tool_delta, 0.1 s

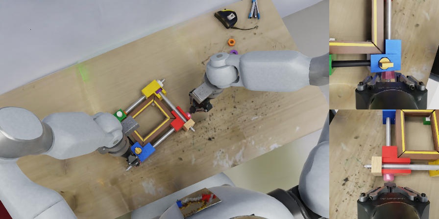R 99 1209 258, -26 94 -23, -66 0 75, 0. L -104 1214 78, 23 95 -23, 63 -33 -70, 30. Camera 1239, 0 98 22, 100 0 0

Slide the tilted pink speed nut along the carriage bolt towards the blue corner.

R500500500500500500500 L495511501514508501494
